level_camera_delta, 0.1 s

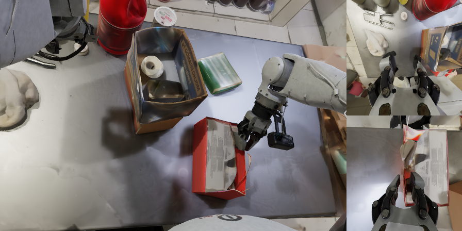R 454 772 219, -16 72 -68, -98 -17 4, 25. L -54 574 365, 7 95 30, 98 -12 14, 42. Camera 857, 27 90 35, 96 -29 0

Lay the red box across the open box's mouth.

R496519499500499500492 L500500500500500500501
